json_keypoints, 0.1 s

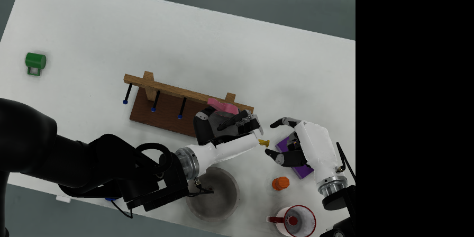R 413 -142 145, -2 93 -37, 100 5 6, 46, tips -57 128 164, -65 192 181, -59 123 127, -78 125 114, -99 131 105. L 422 -34 233, 85 18 -50, 7 -97 -24, 46, tips 5 111 197, 5 189 200, 20 129 150, 41 136 144, 62 141 138. Camera 199 -2 1002, 23 7 -97, 28 -96 0
{"right": {"points": [416.1, -253.7, 189.7, 380.5, -143.8, 143.6, 445.8, -140.6, 147.4], "thumb": [-57.1, 127.7, 163.8], "index": [-64.7, 192.2, 180.6], "middle": [-59.4, 123.0, 126.6], "ring": [-78.3, 124.5, 114.3], "little": [-98.6, 131.4, 104.5]}, "left": {"points": [320.3, -56.2, 292.9, 424.3, -65.9, 225.4, 419.9, -2.5, 241.3], "thumb": [4.9, 111.0, 197.0], "index": [4.5, 189.1, 200.4], "middle": [19.7, 128.8, 149.7], "ring": [40.9, 135.6, 144.0], "little": [61.9, 141.4, 138.4]}}

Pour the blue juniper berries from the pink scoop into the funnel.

{"right": {"points": [415.8, -253.6, 189.4, 377.4, -143.7, 143.2, 448.6, -140.3, 147.4], "index": [-64.8, 191.5, 180.7]}, "left": {"points": [317.2, -57.2, 291.7, 420.6, -45.7, 231.0, 419.5, -26.4, 236.0], "index": [4.6, 189.0, 200.4]}}
